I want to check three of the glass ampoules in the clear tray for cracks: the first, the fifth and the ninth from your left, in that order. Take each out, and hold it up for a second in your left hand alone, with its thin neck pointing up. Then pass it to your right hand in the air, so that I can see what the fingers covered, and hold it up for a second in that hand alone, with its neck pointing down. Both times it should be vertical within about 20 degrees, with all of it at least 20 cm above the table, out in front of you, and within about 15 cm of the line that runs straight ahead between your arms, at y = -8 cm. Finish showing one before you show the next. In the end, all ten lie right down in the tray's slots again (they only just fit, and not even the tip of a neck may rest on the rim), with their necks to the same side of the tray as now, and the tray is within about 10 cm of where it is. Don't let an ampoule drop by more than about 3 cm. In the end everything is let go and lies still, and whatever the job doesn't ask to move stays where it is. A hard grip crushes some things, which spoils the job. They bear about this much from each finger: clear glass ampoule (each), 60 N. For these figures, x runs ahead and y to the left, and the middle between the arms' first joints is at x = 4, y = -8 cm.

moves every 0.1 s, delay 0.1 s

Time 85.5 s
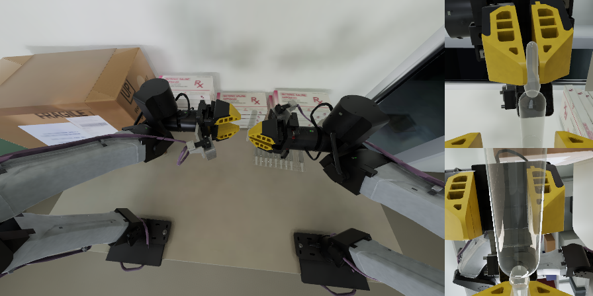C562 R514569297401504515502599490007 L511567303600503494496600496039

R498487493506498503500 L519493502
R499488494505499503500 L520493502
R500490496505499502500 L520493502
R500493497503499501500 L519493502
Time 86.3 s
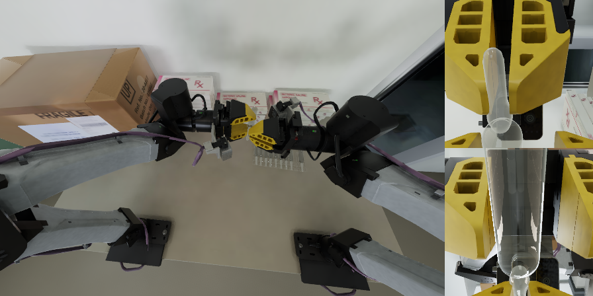C562 R514566295401500514499600495007 L519568303600504495496600496039

L505493502
L505493501
L505493501
L504494501
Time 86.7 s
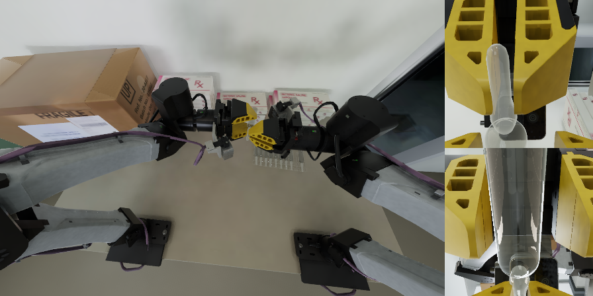C562 R514566295401500514499600495007 L520567303600503495496600497039

L502496501
hold
hold
hold
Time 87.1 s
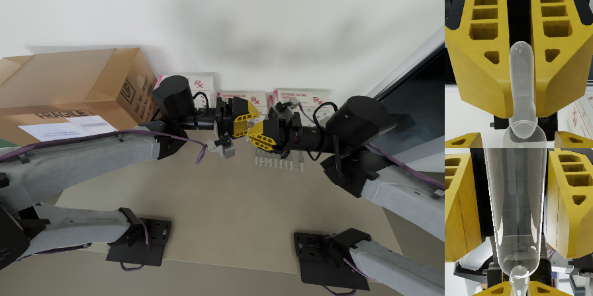C562 R514566295401501514500600494007 L521566304600503495497600498039

hold
hold
hold
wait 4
L500502499500500500472
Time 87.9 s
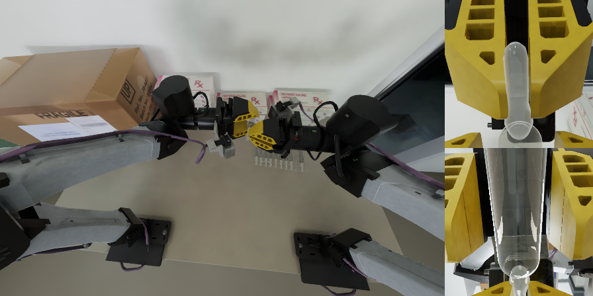C562 R514566295401500514500600495007 L521566304600503495497600498039

L500503499500500500472
L500504500500500500484
L500503500500500500494
L500503499500500500494
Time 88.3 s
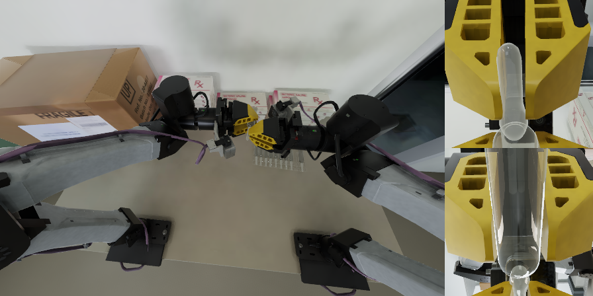C562 R514566295401500514500600496007 L521566304600503495497600498018

L500503499500500500494
L500503499500500500504
L500503499
L499503499
L499503499
L499503499
L499503499
L499503500
L500502500
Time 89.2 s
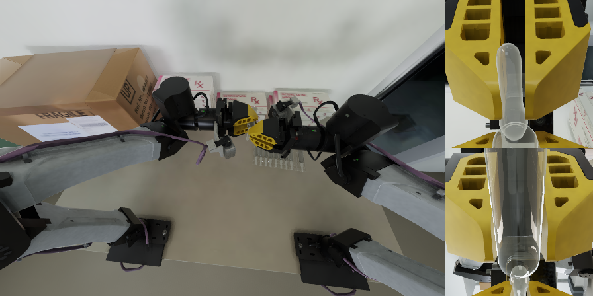C562 R514566295401500513500600495007 L521566304600502495498600498018

L500502500
L500502500
L500502500
L500502500
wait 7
R500501500500500500522
R500500500500500500522
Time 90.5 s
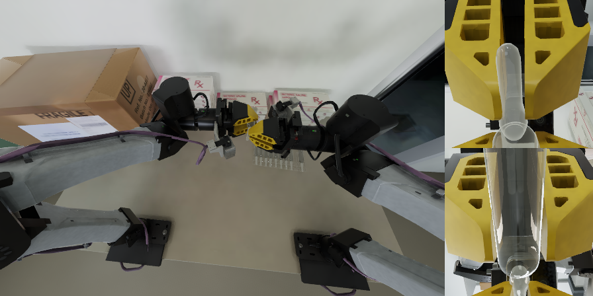C562 R514566295401500513500600495014 L521566304600502495498600499018

R500500500501500500514
L499497499
L499496499
L499496499
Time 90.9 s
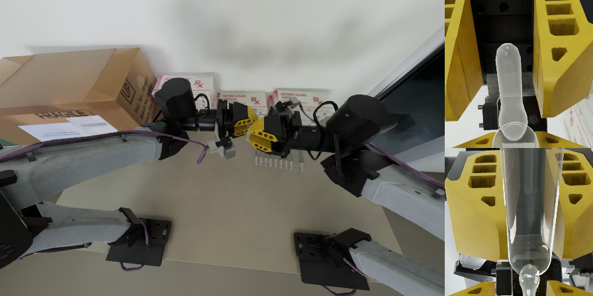C562 R514566295401500513500600494027 L521567304600503495497600498018

R506500498 L499496499
R512500496 L499496499
R521500494 L499496499493499500500
R530500490 L499497499487498501500
R529500489 L499497499471496504500
R524501488 L499496499458495506500
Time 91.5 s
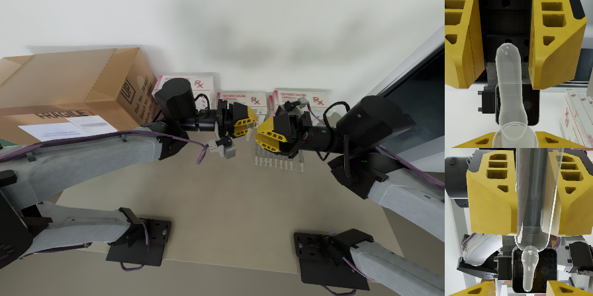C562 R521565294401499515499600497027 L521568304600505496495599488018

R513503490 L499495499444493508500
R507505492 L500493500435492510500
R503505494 L500491501429490510500
R503505495 L500491500425490511500
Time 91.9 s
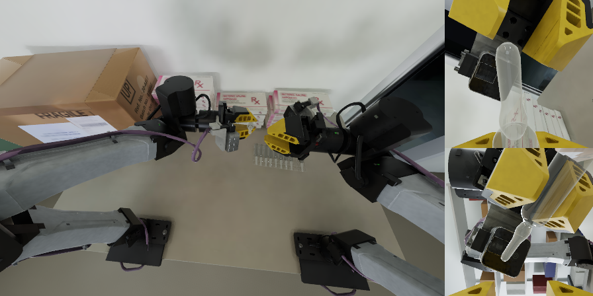C562 R524565293401499513499600497027 L521568305599514498488576436018

R503504497 L499494499428490511500
R503504497 L499495498432491510500
R503503498 L499496498446493508500
R502502499 L500498498457495506500
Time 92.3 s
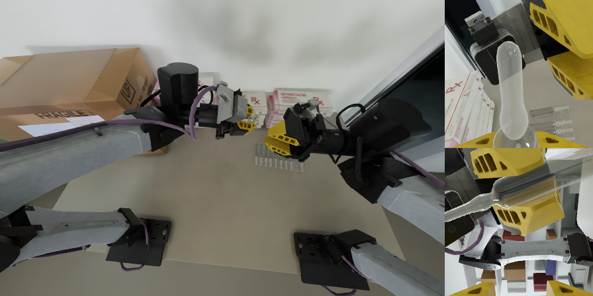C562 R524565292401500513499600495027 L521567305597522497492521403018

L500498499473497504500
L501497499484499502500
L502496500492500500500
L502494500496501499500
